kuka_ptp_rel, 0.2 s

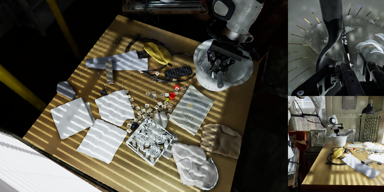R joints 34 31 -15 -116 -12 155 -116, 618 184 88, 23 -14 -96, -53 -85 0, 22. Camera 1143 -170 834, -45 1 -89, 1 100 0

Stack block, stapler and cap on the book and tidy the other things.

PTP_REL {A1 0.07, A2 -0.48, A3 -0.03, A4 -0.06, A5 -0.04, A6 -0.44, A7 0.01}
GRIP(22.5)
